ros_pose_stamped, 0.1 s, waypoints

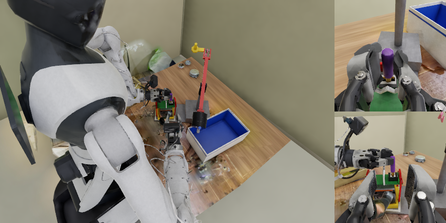R 297 -119 229, 55 80 24, 82 -57 0, 40. L 399 37 171, 85 -53 -6, -53 -85 0, 15. Camera -6 -477 919, 35 47 -81, 80 -60 0
right_pose: {position: {x: 0.2975, y: -0.1191, z: 0.2285}, orientation: {x: -0.544, y: -0.288, z: -0.697, w: 0.367}}
right_gripper: {position: 0.0405}
left_pose: {position: {x: 0.3985, y: 0.0371, z: 0.1712}, orientation: {x: 0.699, y: -0.200, z: 0.660, w: 0.187}}
left_gripper: {position: 0.0149}

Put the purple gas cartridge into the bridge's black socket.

right_pose: {position: {x: 0.2976, y: -0.1191, z: 0.2284}, orientation: {x: -0.544, y: -0.287, z: -0.698, w: 0.367}}
right_gripper: {position: 0.0421}
left_pose: {position: {x: 0.3966, y: 0.0391, z: 0.1672}, orientation: {x: 0.702, y: -0.199, z: 0.658, w: 0.185}}
left_gripper: {position: 0.0000}
